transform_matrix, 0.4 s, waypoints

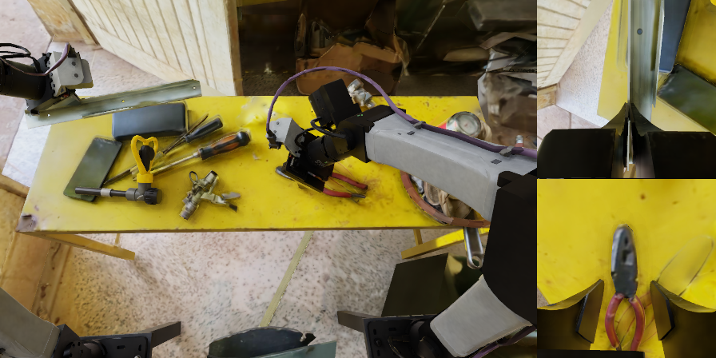R 350 -118 20, 14 45 -88, 94 -33 -2, 60. L 495 368 122, 40 -43 -81, -92 -19 -35, 2. Camera 96 -5 613, 38 -4 -92, -5 -100 3
right matrix: 0.297 0.945 0.140 0.350 0.832 -0.327 0.449 -0.118 0.470 -0.017 -0.883 0.020; gripper: 0.060
left matrix: 0.003 -0.918 0.396 0.495 -0.882 -0.189 -0.431 0.368 0.470 -0.348 -0.811 0.122; gripper: 0.002

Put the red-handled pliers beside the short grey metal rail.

right matrix: 0.297 0.944 0.141 0.351 0.833 -0.329 0.446 -0.119 0.467 -0.015 -0.884 0.020; gripper: 0.020
left matrix: 0.004 -0.918 0.395 0.495 -0.883 -0.189 -0.430 0.368 0.470 -0.348 -0.812 0.122; gripper: 0.000
